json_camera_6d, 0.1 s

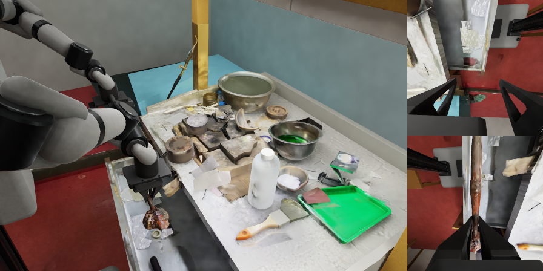R -141 156 774, -7 81 58, 89 -21 41, 12. L -302 -48 1033, 1 83 56, -89 26 -37, 89. Camera 839, 0 -82 -57
{"right": {"position": [-0.141, 0.156, 0.774], "rotation": [-0.452, -0.548, 0.704, 0.889, -0.212, 0.406], "gripper": 0.012}, "left": {"position": [-0.302, -0.048, 1.033], "rotation": [0.458, 0.497, -0.737, -0.889, 0.265, -0.374], "gripper": 0.089}}

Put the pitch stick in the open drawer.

{"right": {"position": [-0.124, 0.180, 0.754], "rotation": [-0.428, -0.538, 0.726, 0.902, -0.207, 0.378], "gripper": 0.000}, "left": {"position": [-0.301, -0.048, 1.033], "rotation": [0.458, 0.497, -0.737, -0.889, 0.265, -0.374], "gripper": 0.090}}
